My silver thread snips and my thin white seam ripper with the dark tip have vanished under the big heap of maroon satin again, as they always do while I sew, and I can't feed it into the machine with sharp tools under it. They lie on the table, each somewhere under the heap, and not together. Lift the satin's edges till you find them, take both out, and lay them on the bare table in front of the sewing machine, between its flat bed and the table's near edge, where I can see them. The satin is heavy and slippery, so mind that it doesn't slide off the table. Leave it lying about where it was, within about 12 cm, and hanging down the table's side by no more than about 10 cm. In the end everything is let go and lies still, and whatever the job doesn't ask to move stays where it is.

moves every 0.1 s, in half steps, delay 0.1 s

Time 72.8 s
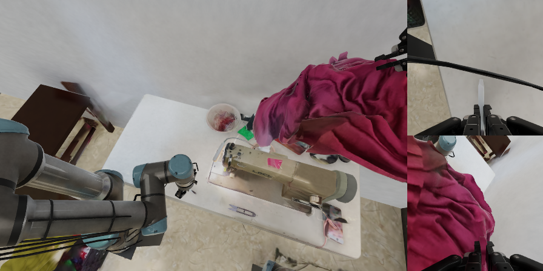C563 R582572325471585544471448580010 L486739302500600500551500586008

L707502404500462500493
L710502420500466500493
L715502436500470500493
L713502463500480500493
L710502487500488500493
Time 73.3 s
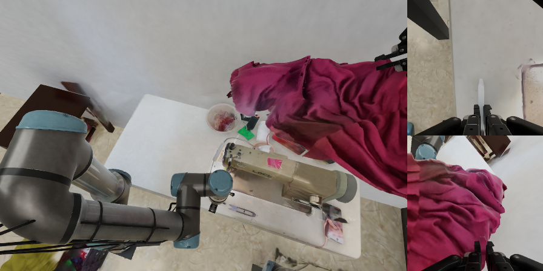C563 R582572325471585544471448580010 L517739290500600500534500594008

L681508503500494500493
L655514513
L607528513
L566542509
L535544506
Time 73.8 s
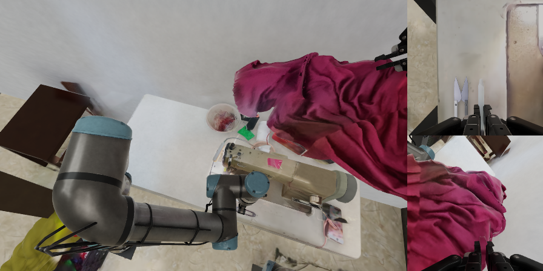C563 R582572325471585544471448580010 L543740289500600500531500595008

L518544503
L509532501500500500517
L504522501500500500516
L503512501500500500516
L500508500500500500517
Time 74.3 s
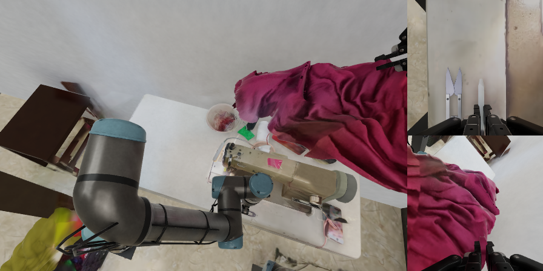C563 R582572325471585544471448580010 L547746290500600500531500595017

L498504501498500501507
hold
hold
hold
hold
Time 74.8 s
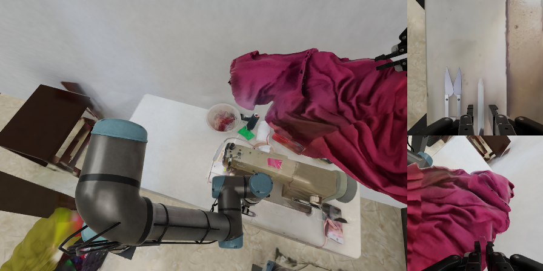C563 R582572325471585544471448580010 L546747290500600500531500595024

hold
hold
hold
hold
hold
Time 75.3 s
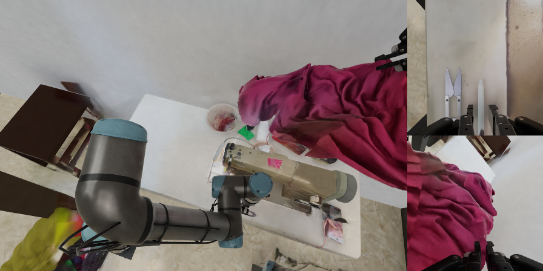C563 R582572325471585544471448580010 L546747290500600499531501595024

hold
hold
hold
hold
hold
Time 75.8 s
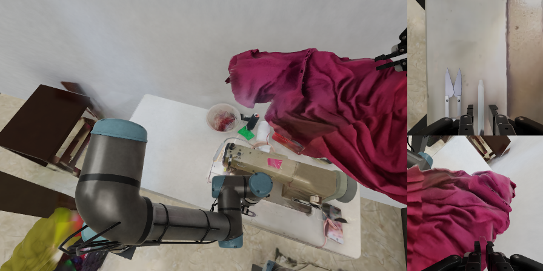C563 R582572325471585544471448580010 L546747290500600499531501595024

hold
hold
hold
hold
L502486499
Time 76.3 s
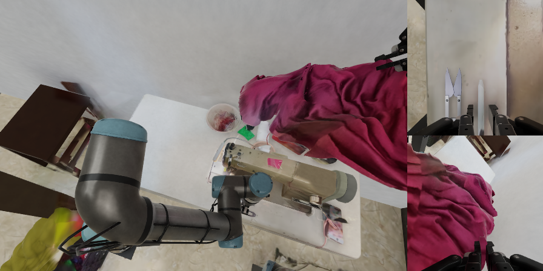C563 R582572325471585544471448580010 L546747290500600499531501595024

L502472499
L496444499
L489418497
L448420489
L411428482
